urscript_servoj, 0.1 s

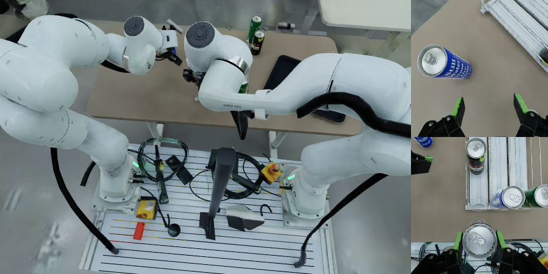R joints 11 -16 53 -123 -7 122 69, 262 60 199, 34 0 -94, -1 -100 0, 54. L joints -20 -18 -1 -157 0 170 15, 476 229 99, 47 -17 -86, -55 -82 -14, 84. Camera -305 16 907, 43 3 -90, 8 -100 1
servoj([0.1834, -0.2711, 0.9192, -2.1537, -0.1305, 2.1291, 1.1991]) # right
rq_move(93) # right
servoj([-0.3440, -0.3071, -0.0211, -2.7376, -0.0046, 2.9600, 0.2532]) # left
rq_move(2) # left

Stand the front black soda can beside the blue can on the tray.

servoj([0.1999, -0.2933, 0.8935, -2.1740, -0.1100, 2.1346, 1.1773]) # right
rq_move(217) # right
rq_move(0) # left
